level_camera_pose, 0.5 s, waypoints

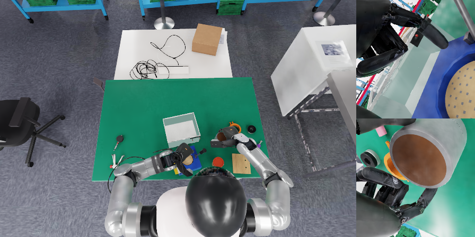R 269 1180 395, -13 99 -2, -21 -1 98, 71, tips 36 116 131, 48 169 149, 30 99 79, 7 105 80, -18 110 73. L 35 1174 265, -22 96 15, -67 -3 -74, 87, tips 93 -90 128, 95 -163 139, 48 -91 76, 27 -99 79, 11 -103 74. Camera 1287, -2 91 42, 100 2 0
R567795349487599498479499598071t500500500i500500500m500500500r500500500l500500500 L509794316478596515433497426087t500500500i500500500m500500500r500500500l500500500

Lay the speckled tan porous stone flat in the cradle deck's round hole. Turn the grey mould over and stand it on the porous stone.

R555773342467594498471492595027 L498772305526597499442515420095t500501500i500499500
